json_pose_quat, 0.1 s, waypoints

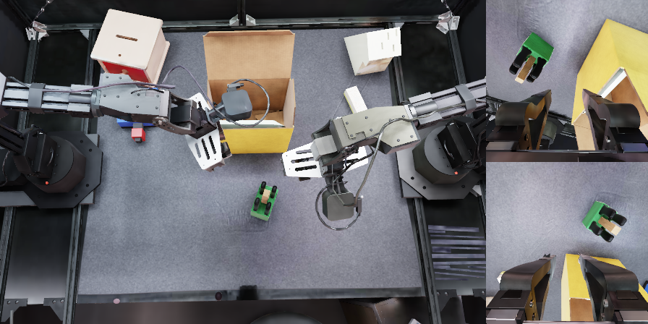R -72 -129 220, 1 5 -100, -16 99 5, 28. L -12 49 215, -1 -42 -91, 95 29 -14, 39. Camera -285 9 1010, 29 0 -96, -2 -100 -1
{"right": {"position": [-0.072, -0.129, 0.220], "rotation": [0.006, -0.078, 0.997, 0.027], "gripper": 0.028}, "left": {"position": [-0.012, 0.049, 0.215], "rotation": [0.124, 0.569, 0.794, -0.178], "gripper": 0.039}}

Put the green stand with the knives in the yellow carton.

{"right": {"position": [-0.077, -0.117, 0.225], "rotation": [0.001, -0.143, 0.989, 0.032]}, "left": {"position": [-0.039, 0.073, 0.197], "rotation": [0.121, 0.533, 0.824, -0.149]}}
